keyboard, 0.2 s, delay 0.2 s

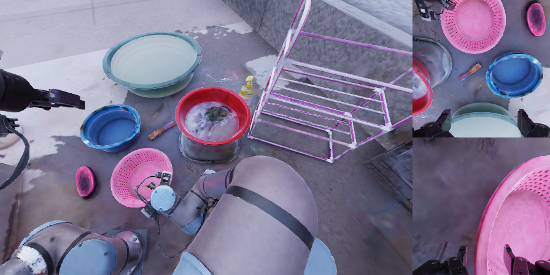R -220 813 154, -28 93 23, -73 -36 58, 53. L -379 327 291, 1 86 50, -100 1 0, 88. Camera 907, 1 86 51, 100 -1 0

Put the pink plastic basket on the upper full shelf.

R> r2 x53
